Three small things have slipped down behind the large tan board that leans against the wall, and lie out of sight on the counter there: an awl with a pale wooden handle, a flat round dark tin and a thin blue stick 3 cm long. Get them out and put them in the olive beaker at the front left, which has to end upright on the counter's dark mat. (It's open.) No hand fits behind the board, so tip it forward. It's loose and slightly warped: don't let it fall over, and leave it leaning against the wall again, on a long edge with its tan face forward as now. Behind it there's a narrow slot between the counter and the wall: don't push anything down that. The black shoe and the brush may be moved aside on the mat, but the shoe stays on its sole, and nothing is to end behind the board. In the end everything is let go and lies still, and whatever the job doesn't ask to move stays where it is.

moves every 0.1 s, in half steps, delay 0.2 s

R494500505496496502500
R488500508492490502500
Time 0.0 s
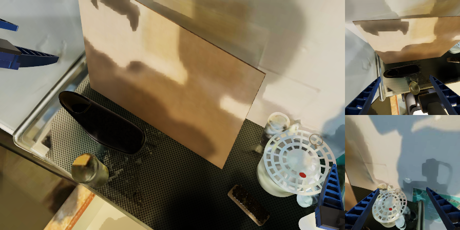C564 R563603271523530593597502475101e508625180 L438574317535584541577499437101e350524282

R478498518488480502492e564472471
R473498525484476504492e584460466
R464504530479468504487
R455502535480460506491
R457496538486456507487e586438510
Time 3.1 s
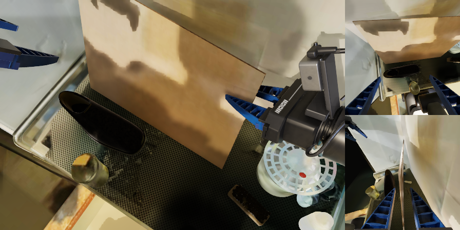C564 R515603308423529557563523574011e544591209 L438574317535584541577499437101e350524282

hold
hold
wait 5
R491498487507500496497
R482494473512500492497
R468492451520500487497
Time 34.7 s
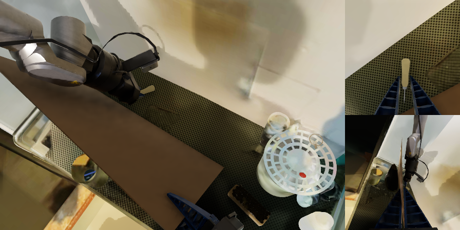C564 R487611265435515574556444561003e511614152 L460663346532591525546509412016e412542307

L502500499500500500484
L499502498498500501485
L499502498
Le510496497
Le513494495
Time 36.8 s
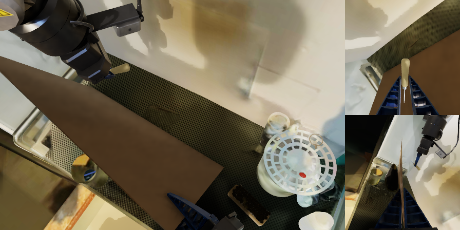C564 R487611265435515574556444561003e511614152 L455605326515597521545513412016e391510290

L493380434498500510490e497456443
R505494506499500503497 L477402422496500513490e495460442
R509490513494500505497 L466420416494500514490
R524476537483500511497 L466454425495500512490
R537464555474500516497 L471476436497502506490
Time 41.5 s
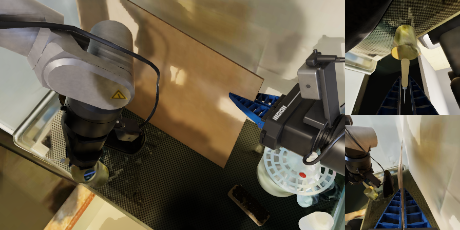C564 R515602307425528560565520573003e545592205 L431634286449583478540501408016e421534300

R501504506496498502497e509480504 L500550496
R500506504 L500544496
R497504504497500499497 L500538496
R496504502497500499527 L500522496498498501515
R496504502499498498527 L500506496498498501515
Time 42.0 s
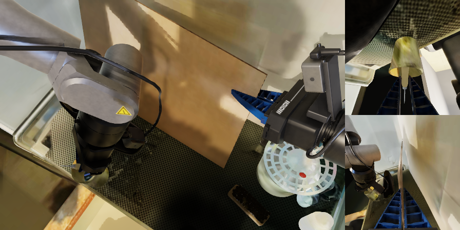C564 R516602308424528559565523573003e546590207 L431645286449583478540501408016e419546305

R496500502500498500519 L501500497500500500512
R497496504
R496498502
R496498502
R496498502
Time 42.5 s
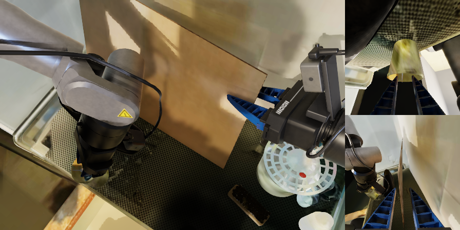C564 R516603308424529558565523573029e546589207 L431646286448583477541500409029e419549306

R496498502
R496498502
R496498502
R496498502
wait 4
R513494491 L500480500
R527490482 L500462500
R550484465 L501432502
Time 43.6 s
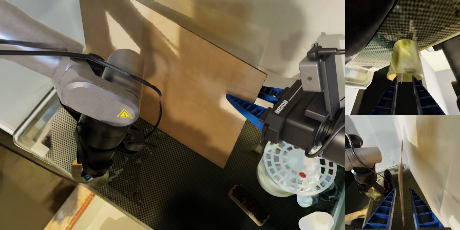C564 R516602307423529558564523573029e547589206 L431645286449583477541500409029e418546306

R560480455 L501412502
R568478453 L502404504e487418475
R566478454e521462471 L501406502e491416469
R555482463e520464474 L499426507
R543492471 L497444504
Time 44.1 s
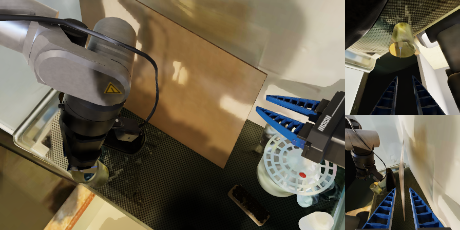C564 R529597297423527558564523574029e549584202 L432624285449583477541500409029e415535303

R521496485 L498470501
R507498496 L500490500e502484490
Le503490494
hold
hold
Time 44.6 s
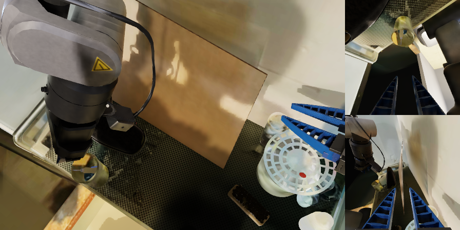C564 R535596294424529558564523573029e552580200 L432617286449583477541500409029e414527300

hold
hold
hold
hold
hold
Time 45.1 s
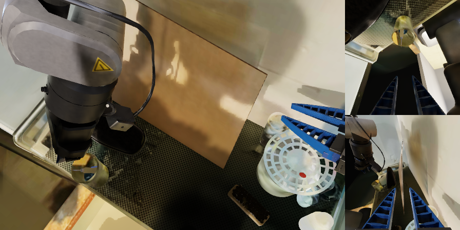C564 R535596294424529558564523573029e552580200 L432617286449583477541500409029e414527300

hold
hold
hold
hold
hold
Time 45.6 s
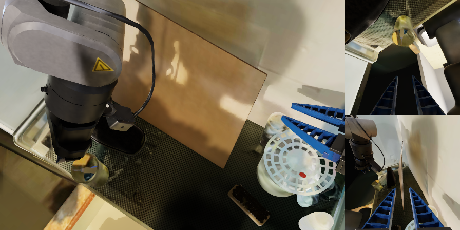C564 R535596294424529558564523573029e552580200 L432617286449583477541500409029e414527300

hold
hold
hold
hold
hold
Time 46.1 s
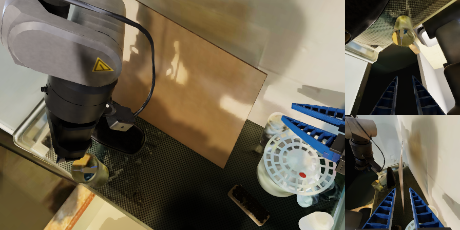C564 R535596294424529558564523573029e552580200 L432617286449583477541500409029e414527300

done
